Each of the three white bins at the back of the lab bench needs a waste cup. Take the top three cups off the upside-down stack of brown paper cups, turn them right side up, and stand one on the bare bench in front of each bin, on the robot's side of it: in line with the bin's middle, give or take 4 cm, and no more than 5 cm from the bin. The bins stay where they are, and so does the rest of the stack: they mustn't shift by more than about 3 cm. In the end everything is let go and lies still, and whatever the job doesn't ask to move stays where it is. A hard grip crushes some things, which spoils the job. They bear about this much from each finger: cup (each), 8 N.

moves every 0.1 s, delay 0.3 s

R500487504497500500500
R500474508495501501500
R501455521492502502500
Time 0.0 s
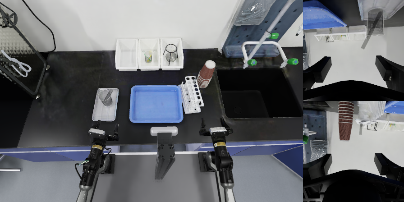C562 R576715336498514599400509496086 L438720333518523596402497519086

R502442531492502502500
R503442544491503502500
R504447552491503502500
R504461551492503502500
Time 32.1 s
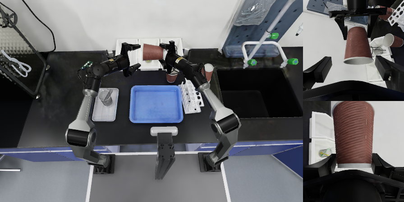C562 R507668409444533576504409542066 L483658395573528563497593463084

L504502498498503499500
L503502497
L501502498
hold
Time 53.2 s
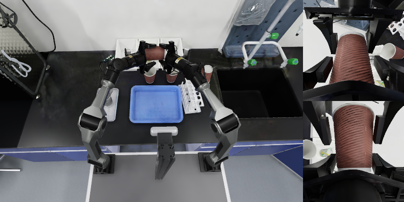C562 R507668409444534576503410543068 L500667406574530560498590456077

L498497499501500500495
L499497499501500500495
L499497499501500500509
L499497499
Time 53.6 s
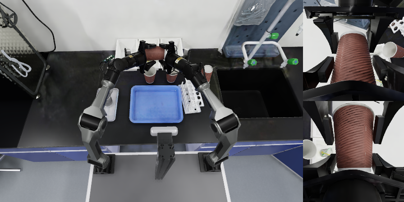C562 R507668409444534576503410543068 L500667406574530560498590457074

L499497499
L499497499
L499498499
L499498499
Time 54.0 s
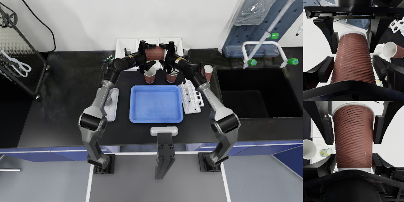C562 R507668409444534576503410543068 L500667406574530560498590457074

L499498500
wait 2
R500501500500501500518
R500501500500501500518
R500501500500500500509
L501503502
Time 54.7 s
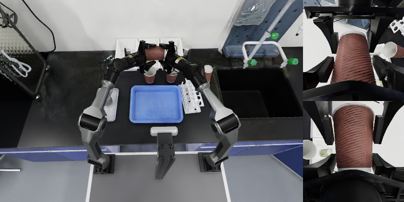C562 R507668409444534576504410543076 L500666405574530561498591458074

L501504502
L501503502
R507497489 L491504496499499502500
R515492478 L481505491499499504500
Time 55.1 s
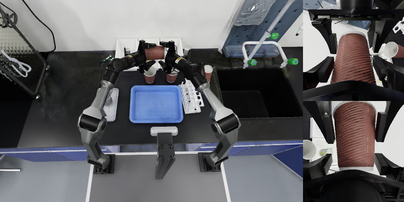C562 R507668409444533576504410543085 L500665405574529561498591459074

R521487469 L478518495499498509500
R524483466 L479529501499498514500
R521487469 L484535505499498516500
R520491469 L486540508498498518500
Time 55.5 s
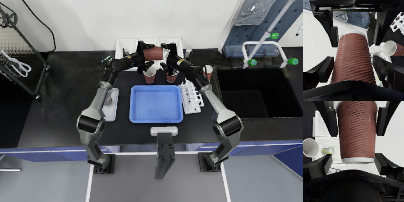C562 R512665402444533576504409542085 L495667404571532562495591459074

R520494468497499499500 L486544511498498519500
R518496471496499499500 L487543512497498517500
R515498475496499499500 L486547513497498518500
R513501478496499499500 L484550514497498520500
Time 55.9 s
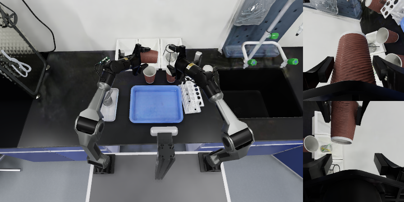C562 R519660393445531577505408540085 L490674406564542564481590460074

R509505485496499500500 L486543511498498518500
R503508493496499500500 L484543511498498519500
R499510499496499499500 L482544512499498520500
R497512502496499499500 L486536510499499517500
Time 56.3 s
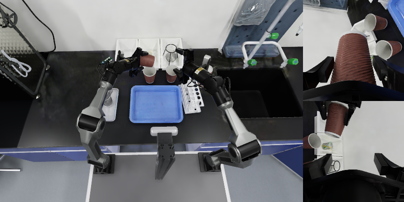C562 R526655384445530578505408539085 L485687410553555564464583458074

R497512503496499499500 L483538511500499519500
R497512503496499499500 L480539512501499522500
R497512503496499499500 L484531509501500518500
R497511503496499499500 L482532510501500519500
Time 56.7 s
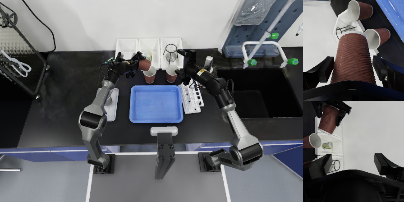C562 R526655384445530577505408539085 L479697413541565564449575457074

R497509503497499499500 L479533512502500522500
R498506503 L475536514503501526500
R499503502 L473537514503502527500
L472534514503503528500
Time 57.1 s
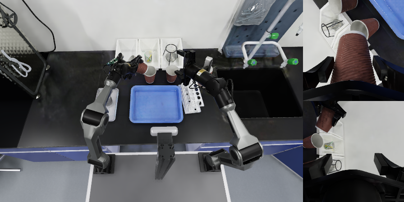C562 R525657384444533576504409542085 L475705415531571564438566457074

L473531514504503528500
L474527514504504529500
L474525514504505529500
L475523514504506529500
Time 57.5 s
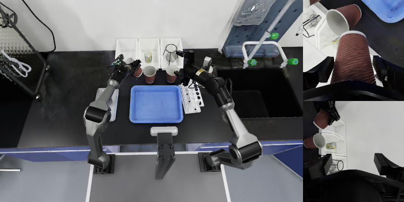C562 R525658384444534576503410543085 L466716419513576564422548459074

L476522514505507529500
L477524514505508529500
L479527514505509529500
L484532512504508524500
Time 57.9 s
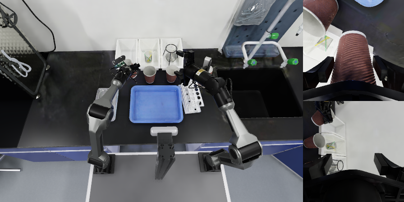C562 R525658384444534576503410542085 L459724423497576565410526465074

L490533509503506518500
L494529507502505513500
L496519504501504510500
L496514502501503509500
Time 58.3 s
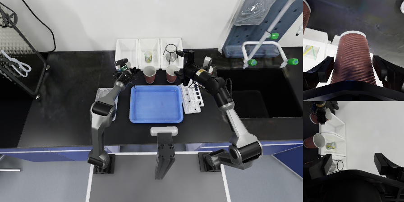C562 R525658384444534576503410542085 L454735426486572568405508472074

L495512501501502508500
L495512500501502508500
L495512500501502508500
L495510499501502508500
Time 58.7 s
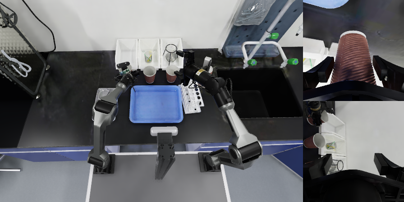C562 R525658384444534576503410542085 L454742428486572568404506473074

L495505499501502507500
L495504499501502507500
L495505499500502508500
L494507498500502508500
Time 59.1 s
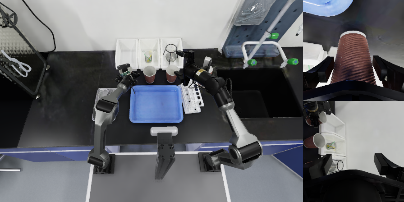C562 R525658384444534576503410542085 L454745428486571569404507473074

L494506498500502508500
L494503498501502508500
L494502497500501508500
L494502497500501508500
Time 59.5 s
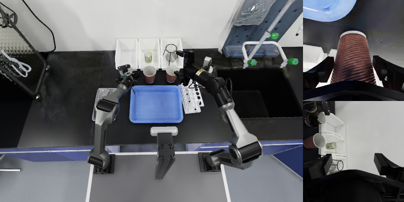C562 R525658384444534576503410542085 L455747428486571569404507474074

L493502497500501508500
L493502497499501508500
L494502497499501507500
L494501498499501506500
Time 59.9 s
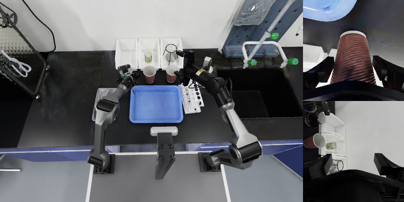C562 R525658384444534576503410542085 L455747429486570570404506474075

L494501498500500505500
L495500499500500503500
L497500499
hold
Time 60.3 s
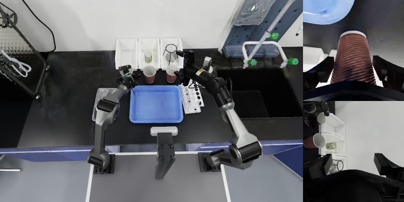C562 R525658384444534576503410542085 L454747428484570570403502476075

hold
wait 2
L499500500500499500514
L499500500500499500511
L500499501500500500506
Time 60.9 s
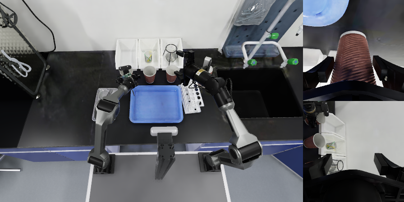C562 R525658384444534576503410542085 L454748428483570570403500476077

L501498502
L501498502
L501498502
L504490493
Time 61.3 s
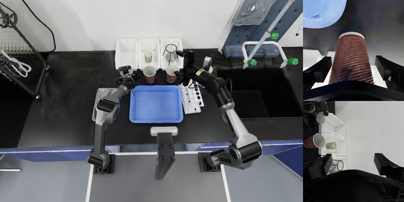C562 R525658384444534576503410542085 L453748427482570569403500475085

L506481485
L508468474
L510458468
L508447471502499501500
L505441476
L503438481501499501500
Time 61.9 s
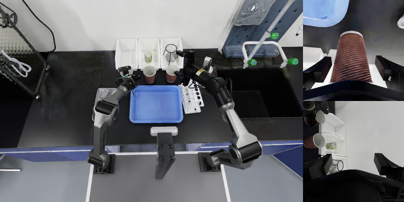C562 R525658384444534576503410542085 L455740421482570569403501475085

L503436485501499501500
L505437485501501500500
L508440483500503500500
L509453484499504500500
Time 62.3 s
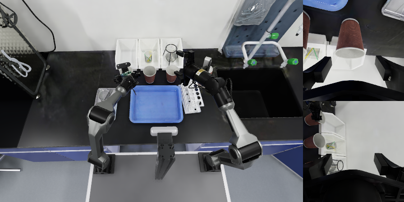C562 R525658384444534576503410542085 L455721414479569569404500471085

L509464487499505500500
L508480493500504500500
L507490499501504500500
L506495503502503500500
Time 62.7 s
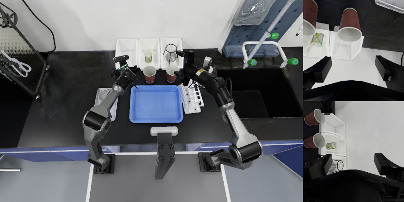C562 R525658384444534576503410542085 L456704409480570568404501472085

L506496504502503501500
L506496505502503501500
L506496505502503500500
L506497504502502500500
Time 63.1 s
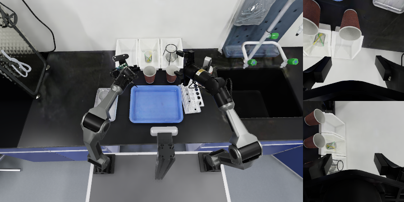C562 R525658384444534576503410542085 L457702407481571567404500472085

L505499504
L504500503
L502501503
L501502502
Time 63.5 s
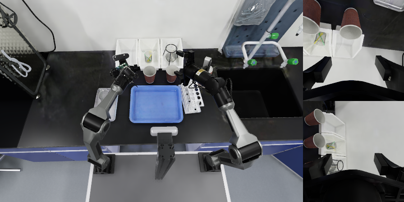C562 R525658384444534576503410542085 L457701408482571568403500474085

L500502501
L499502501
hold
hold
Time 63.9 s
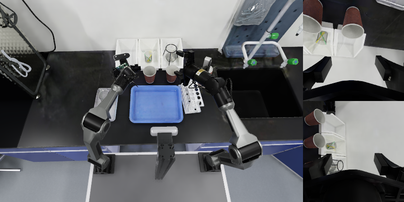C562 R525658384444534576503410542085 L458701408482570569403501475085

hold
hold
hold
hold
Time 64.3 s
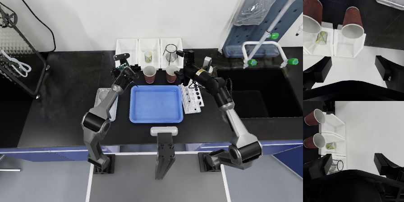C562 R525658384444534576503410542085 L458701409482570569403501475085

hold
hold
hold
hold
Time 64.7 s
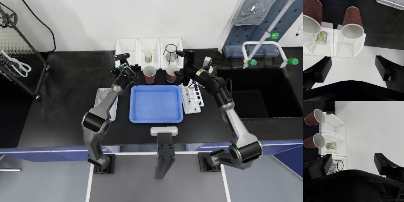C562 R525658384444534576503410542085 L458701409482570569403501475085

hold
hold
hold
hold
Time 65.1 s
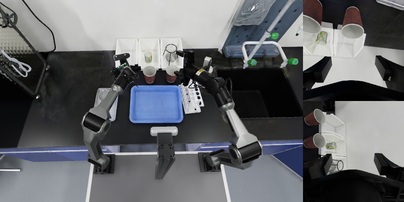C562 R525658384444534576503410542085 L458701409482570569403501475085

done
